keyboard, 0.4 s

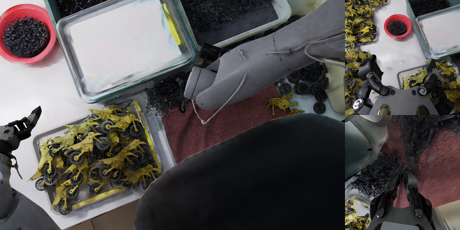R 100 918 222, 6 97 23, 95 1 -30, 9. L -394 732 124, -10 56 82, 99 1 11, 121. Camera 944, 0 99 15, 100 0 0

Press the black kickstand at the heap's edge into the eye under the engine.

R> r2 s2 k3 e1 j3 x5
